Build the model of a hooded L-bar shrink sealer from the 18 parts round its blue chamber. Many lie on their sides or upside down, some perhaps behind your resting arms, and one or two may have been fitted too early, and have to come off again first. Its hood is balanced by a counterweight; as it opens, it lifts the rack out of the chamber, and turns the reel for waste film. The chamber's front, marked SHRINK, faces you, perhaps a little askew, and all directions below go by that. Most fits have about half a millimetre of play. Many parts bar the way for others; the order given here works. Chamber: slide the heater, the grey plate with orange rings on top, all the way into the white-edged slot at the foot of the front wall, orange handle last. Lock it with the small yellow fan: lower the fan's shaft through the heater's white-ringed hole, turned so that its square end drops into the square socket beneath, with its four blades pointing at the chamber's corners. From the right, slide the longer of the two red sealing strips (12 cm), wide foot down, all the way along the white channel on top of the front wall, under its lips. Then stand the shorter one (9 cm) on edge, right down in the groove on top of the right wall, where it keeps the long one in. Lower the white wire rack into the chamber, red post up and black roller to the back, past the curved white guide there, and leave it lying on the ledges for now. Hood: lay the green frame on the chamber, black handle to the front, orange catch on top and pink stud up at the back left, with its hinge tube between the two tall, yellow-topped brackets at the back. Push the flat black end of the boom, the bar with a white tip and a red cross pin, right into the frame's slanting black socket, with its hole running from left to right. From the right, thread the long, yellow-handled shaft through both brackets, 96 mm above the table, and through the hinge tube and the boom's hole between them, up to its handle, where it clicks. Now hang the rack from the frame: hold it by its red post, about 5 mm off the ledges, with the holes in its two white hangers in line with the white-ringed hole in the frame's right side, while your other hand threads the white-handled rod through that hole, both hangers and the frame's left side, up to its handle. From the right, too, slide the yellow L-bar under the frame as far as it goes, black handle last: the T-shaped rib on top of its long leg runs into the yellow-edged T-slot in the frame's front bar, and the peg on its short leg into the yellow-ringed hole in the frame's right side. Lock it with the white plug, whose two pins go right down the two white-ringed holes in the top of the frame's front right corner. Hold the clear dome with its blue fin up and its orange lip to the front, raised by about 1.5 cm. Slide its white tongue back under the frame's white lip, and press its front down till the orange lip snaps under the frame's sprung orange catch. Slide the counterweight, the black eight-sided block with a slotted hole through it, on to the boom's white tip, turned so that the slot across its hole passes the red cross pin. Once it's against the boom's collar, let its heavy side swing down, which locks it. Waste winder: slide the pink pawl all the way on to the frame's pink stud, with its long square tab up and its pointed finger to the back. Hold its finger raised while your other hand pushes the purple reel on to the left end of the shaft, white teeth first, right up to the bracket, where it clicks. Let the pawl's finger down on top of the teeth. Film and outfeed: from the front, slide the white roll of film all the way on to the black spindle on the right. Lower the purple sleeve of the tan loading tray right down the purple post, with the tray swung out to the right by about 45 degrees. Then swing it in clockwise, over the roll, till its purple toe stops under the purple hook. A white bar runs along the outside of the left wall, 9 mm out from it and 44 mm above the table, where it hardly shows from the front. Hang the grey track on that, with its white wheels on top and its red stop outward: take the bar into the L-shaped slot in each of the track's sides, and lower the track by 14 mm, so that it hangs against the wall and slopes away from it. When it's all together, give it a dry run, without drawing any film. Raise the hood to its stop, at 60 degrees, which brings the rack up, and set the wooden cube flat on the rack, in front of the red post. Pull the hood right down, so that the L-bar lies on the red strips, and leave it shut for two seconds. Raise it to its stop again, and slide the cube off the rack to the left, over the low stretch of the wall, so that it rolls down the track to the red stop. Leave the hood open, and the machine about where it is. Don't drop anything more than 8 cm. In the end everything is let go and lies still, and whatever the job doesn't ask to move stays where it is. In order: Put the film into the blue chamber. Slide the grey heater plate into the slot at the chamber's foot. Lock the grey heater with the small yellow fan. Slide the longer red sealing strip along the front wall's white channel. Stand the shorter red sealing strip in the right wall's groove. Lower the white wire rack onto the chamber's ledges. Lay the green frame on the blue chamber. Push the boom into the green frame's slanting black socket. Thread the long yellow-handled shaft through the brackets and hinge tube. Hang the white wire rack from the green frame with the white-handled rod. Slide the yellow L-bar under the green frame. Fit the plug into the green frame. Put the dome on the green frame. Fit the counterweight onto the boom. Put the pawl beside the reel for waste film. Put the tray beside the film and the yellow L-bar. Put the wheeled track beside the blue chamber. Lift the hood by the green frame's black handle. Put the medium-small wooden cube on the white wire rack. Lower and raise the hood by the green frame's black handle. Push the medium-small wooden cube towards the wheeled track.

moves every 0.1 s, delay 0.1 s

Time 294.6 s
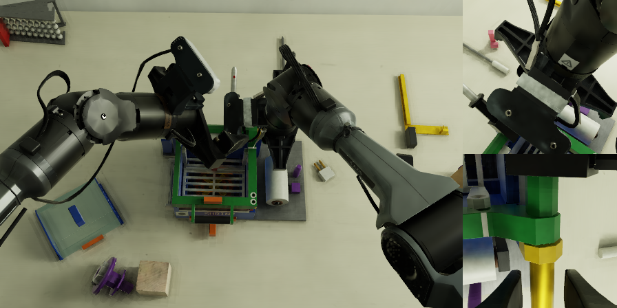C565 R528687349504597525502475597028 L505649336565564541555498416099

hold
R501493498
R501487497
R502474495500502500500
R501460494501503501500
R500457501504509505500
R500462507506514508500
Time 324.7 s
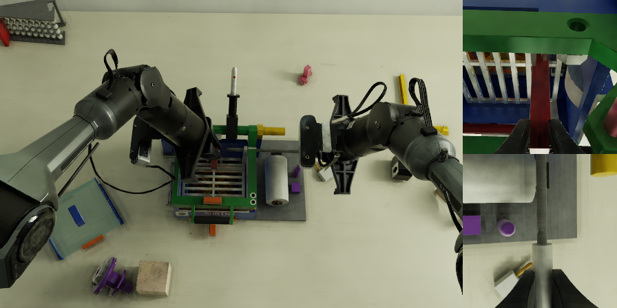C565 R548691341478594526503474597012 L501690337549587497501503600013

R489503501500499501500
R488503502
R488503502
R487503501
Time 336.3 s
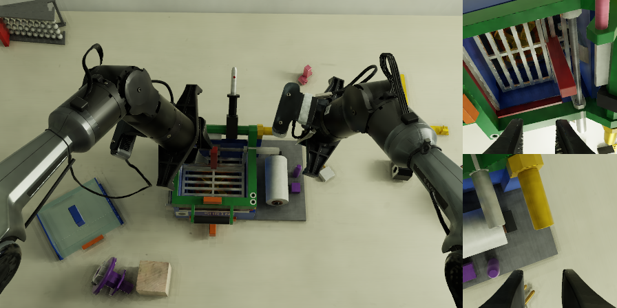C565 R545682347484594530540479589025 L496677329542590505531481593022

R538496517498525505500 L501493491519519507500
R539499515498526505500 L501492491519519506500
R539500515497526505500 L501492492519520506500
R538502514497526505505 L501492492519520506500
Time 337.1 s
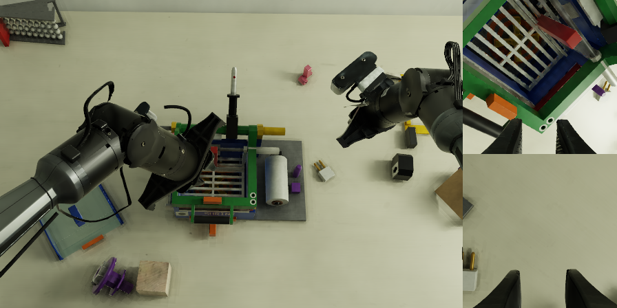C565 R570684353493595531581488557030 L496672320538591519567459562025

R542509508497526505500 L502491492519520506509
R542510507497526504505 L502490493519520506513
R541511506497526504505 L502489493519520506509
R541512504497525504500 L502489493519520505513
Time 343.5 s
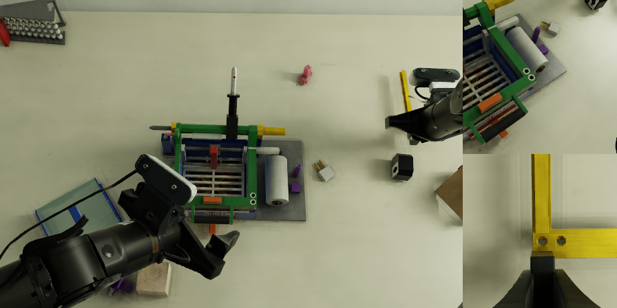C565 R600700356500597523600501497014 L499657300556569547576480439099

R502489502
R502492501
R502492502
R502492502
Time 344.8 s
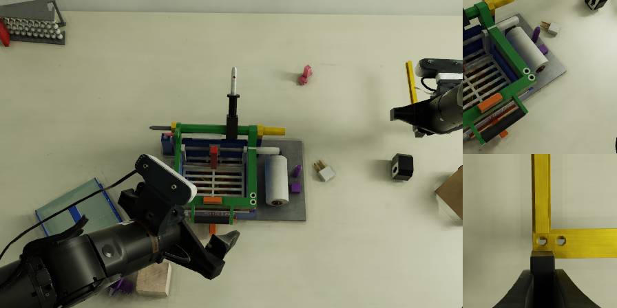C565 R600694357501597526600500497014 L499657300556569547576480439099

R480467486505480496490
R476466482505477495490
R474467481505476495490
R474472479504476495490
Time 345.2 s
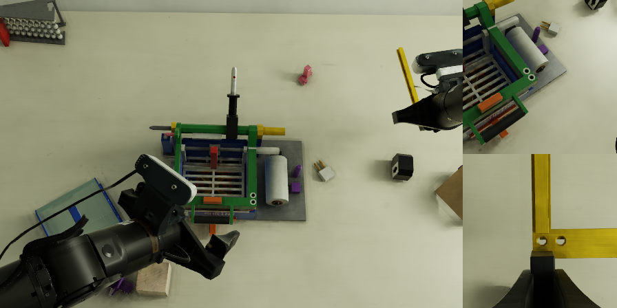C565 R594680353500594534597491523014 L499657300556569547576480439099

R475475478504476495490
R475482476503475495490
R475486475502475495490
R475492475501475496490
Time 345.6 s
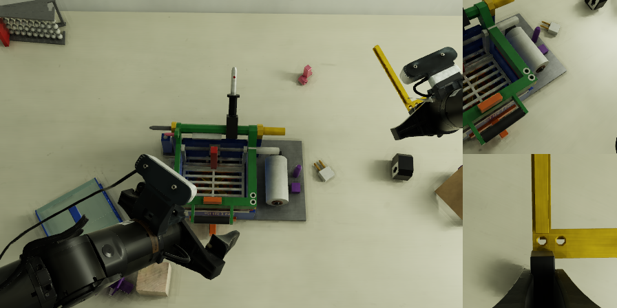C565 R586671346497592538587483547014 L499657300556569547576480439099

R475496475500475496490
R476502475499475496490
R476507475498475496490
R477512474496475497490
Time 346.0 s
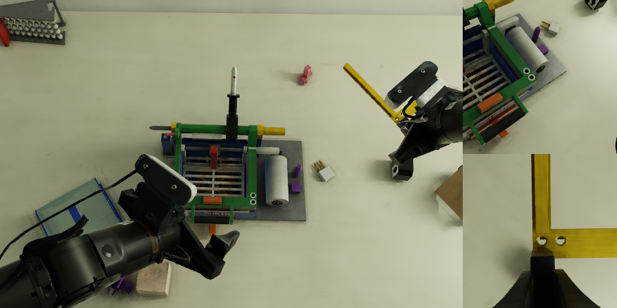C565 R580670339491593537570479569014 L499657300556569547576480439099

R477516474495475497490
R477520474493475498490
R477523474493475498490
R478526473491475499490
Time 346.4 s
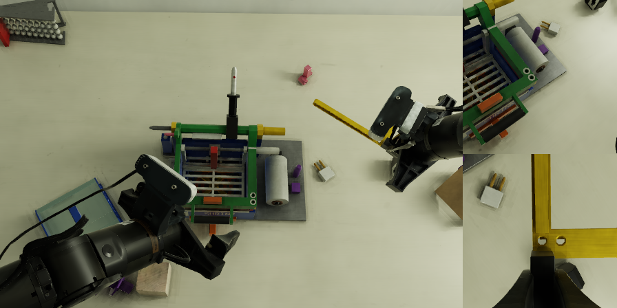C565 R574674333487595530551481584014 L499657300556569547576480439099

R479528472491476500490
R480530471490476501490
R481532470489477502490
R485525478491483502490
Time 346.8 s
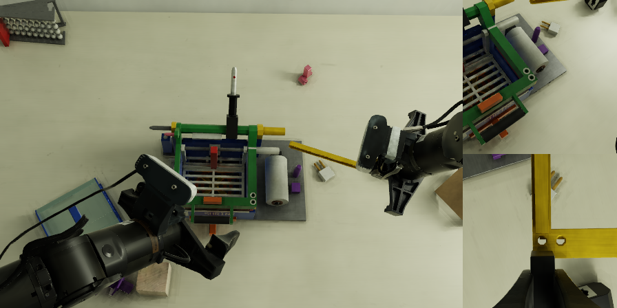C565 R568681325482596519527486595014 L499657300556569547576480439099

R487523479491485502490
R488521479491487502490
R488522478490487503490
R489520480491489503490
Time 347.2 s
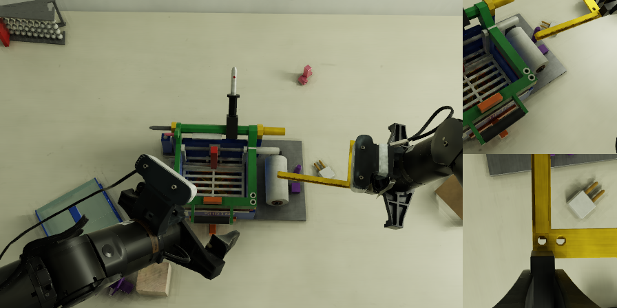C565 R565685321479597510512492599014 L499657300556569547576480439099

R489518484493492502490
R489516488494495502490
R489516490495497502490
R490516492495497502490
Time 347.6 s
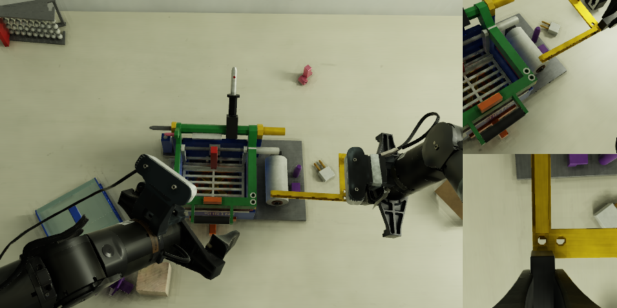C565 R563688318477597505505496600014 L499657300556569547576480439099

R490515493496497502490
R490515493496498502490
R491514494497498501490
R494512495497499501490
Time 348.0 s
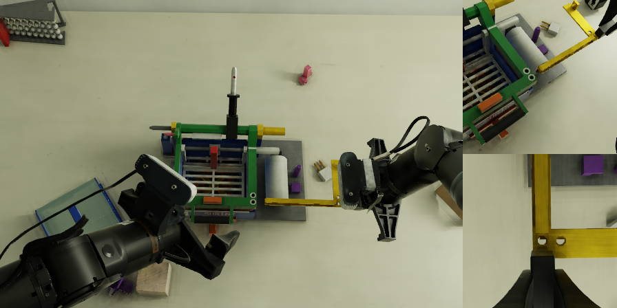C565 R561690316477597502503498600014 L499657300556569547576480439099

R496510496497500501490
R497509496497500501490
R497508496
R497508496
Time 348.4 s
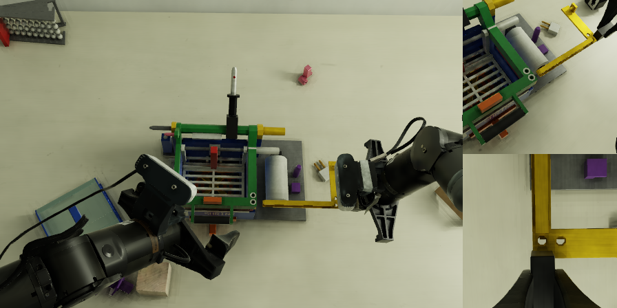C565 R560692316477597501502499600014 L499657300556569547576480439099

R497507497
R498504498
R499502499
hold
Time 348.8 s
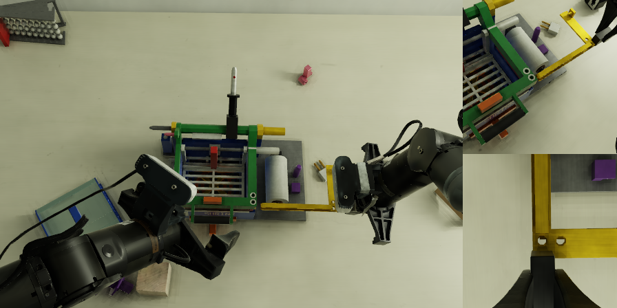C565 R560693315476597500502501600014 L499657300556569547576480439099

hold
R499500500501500500506
R498499501
R495499501
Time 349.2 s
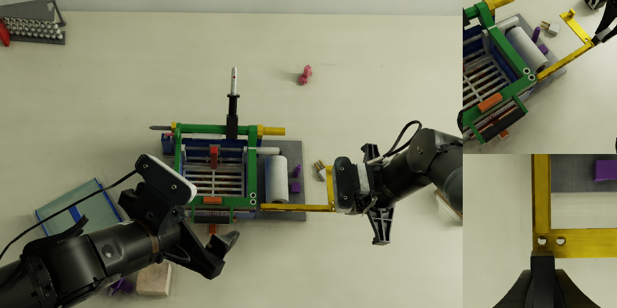C565 R559693315476597500502500600014 L499657300556569547576480439099

R494498501
R493498501
R494497502
R495497502
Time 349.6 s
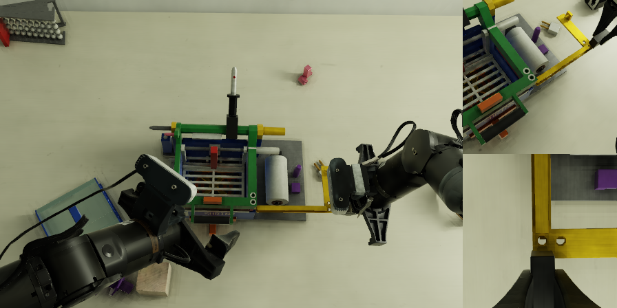C565 R557693315476597500500500600014 L499657300556569547576480439099

R495496502
R492497502
R490497502
R489497503
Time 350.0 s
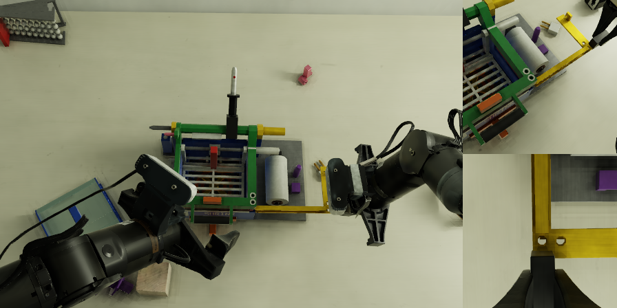C565 R557693315477597500501500600014 L499657300556569547576480439099

R487497503
R488497503
R500500500500500500500
hold
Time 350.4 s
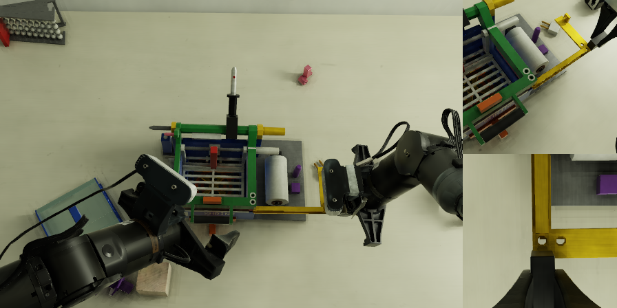C565 R556693315478597500501501600014 L499657300556569547576480439099

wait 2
R501499501
R504498502500502501500
R506497503
R507496504501502501500
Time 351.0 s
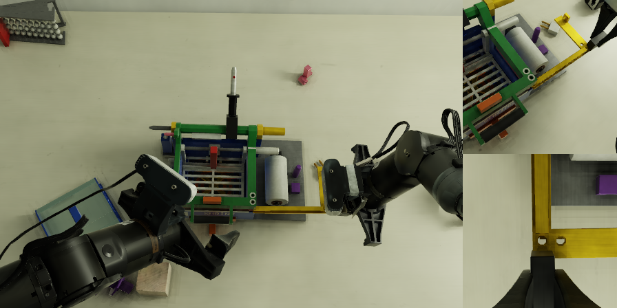C565 R557693315477597500501500600014 L499657300556569547576480439099

R506497503
R504497502
R502497502
R502497502
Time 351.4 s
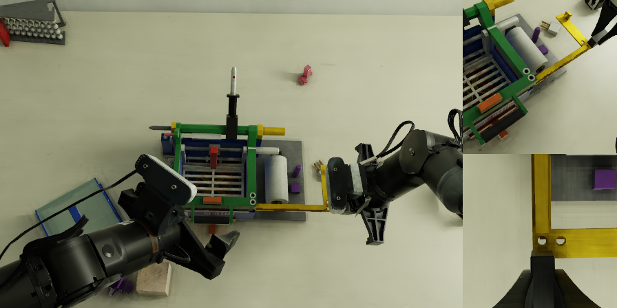C565 R557693316476597501502500600014 L499657300556569547576480439099

R502497502
R502497501
R502497501
R501498501
R501498501
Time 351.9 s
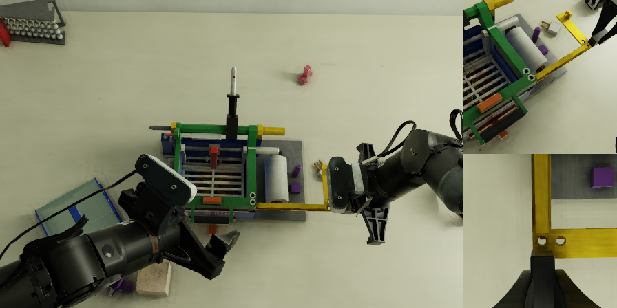C565 R558693316476597501502500600014 L499657300556569547576480439099

R500498500
hold
hold
hold
hold
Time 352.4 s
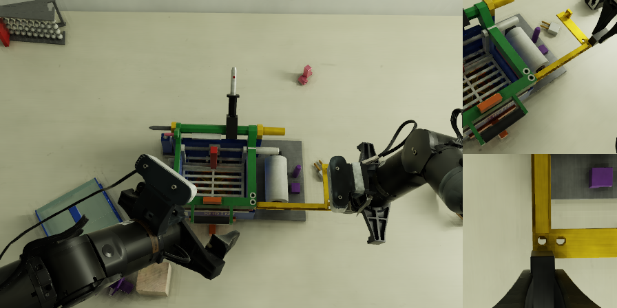C565 R558693316476597501502499600014 L499657300556569547576480439099

hold
R501499500
R501498500
R498498500
R495499500
R495500500
R495500500
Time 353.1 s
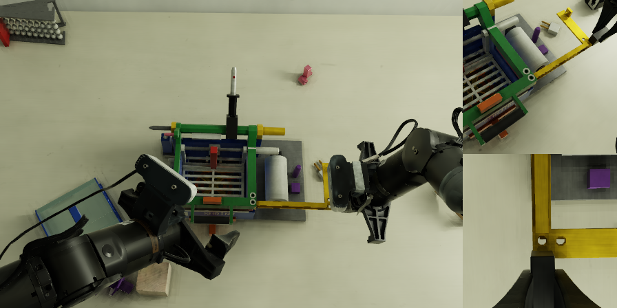C565 R557692316476597501503499600014 L499657300556569547576480439099

R495500500
R493500500
R492500500
R490500501
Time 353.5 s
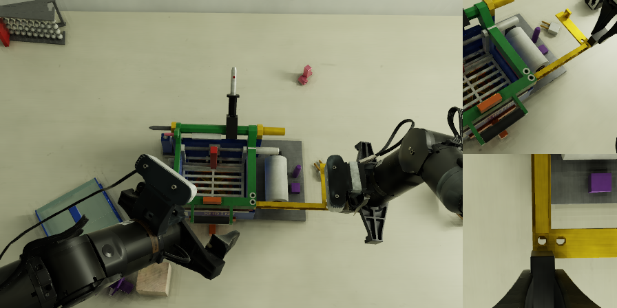C565 R556692316477597501503500600014 L499657300556569547576480439099

R489501501
R490501502
R490502502
R489502503
